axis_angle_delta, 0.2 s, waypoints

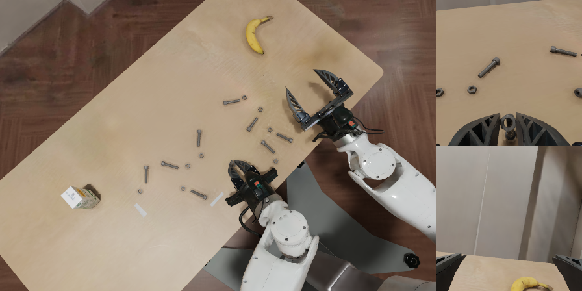R 504 -234 182, 99 -9 11, -10 -98 16, 79. L 482 20 65, 82 -16 -55, -19 -98 -1, 12. Camera 409 138 892, 17 -15 -97, -69 -73 -1

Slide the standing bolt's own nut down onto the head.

left position: 0.6 -0.2 -0.3; rotation: -0.92 -0.40 0.03 0.2; gripper: 0.6
